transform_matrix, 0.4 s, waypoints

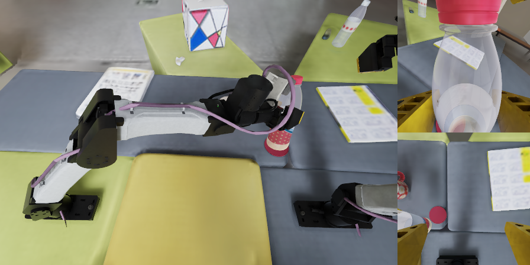R 277 -444 318, 45 1 -89, 1 -100 0, 94. L 254 -264 197, 36 -90 -25, -82 -43 37, 65. Camera -79 -18 573, 54 2 -84, 3 -100 -1
right matrix: 0.892 0.010 0.452 0.277 0.007 -1.000 0.007 -0.444 0.453 -0.003 -0.892 0.318; gripper: 0.094
left matrix: 0.442 -0.823 0.356 0.254 -0.070 -0.427 -0.901 -0.264 0.894 0.374 -0.247 0.197; gripper: 0.065

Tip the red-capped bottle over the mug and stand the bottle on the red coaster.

right matrix: 0.892 0.010 0.453 0.277 0.008 -1.000 0.007 -0.444 0.453 -0.003 -0.892 0.318
left matrix: 0.096 -0.930 0.354 0.245 -0.115 -0.363 -0.925 -0.294 0.989 0.049 -0.142 0.190; gripper: 0.024
